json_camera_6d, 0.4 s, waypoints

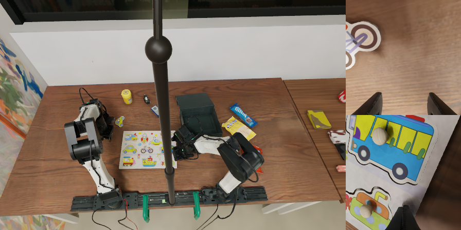R 16 218 1036, -42 45 79, 86 -6 50, 0. L -352 126 1054, 0 64 77, 99 13 -11, 40. Camera 997, 0 -57 -82
{"right": {"position": [0.016, 0.218, 1.036], "rotation": [-0.274, -0.891, 0.361, 0.864, -0.063, 0.500], "gripper": 0.000}, "left": {"position": [-0.352, 0.126, 1.054], "rotation": [0.167, -0.759, 0.630, 0.986, 0.129, -0.106], "gripper": 0.040}}

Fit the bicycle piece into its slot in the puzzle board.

{"right": {"position": [0.023, 0.227, 1.038], "rotation": [-0.280, -0.881, 0.381, 0.874, -0.070, 0.481], "gripper": 0.000}, "left": {"position": [-0.403, 0.091, 1.082], "rotation": [0.203, -0.756, 0.622, 0.979, 0.176, -0.105], "gripper": 0.040}}
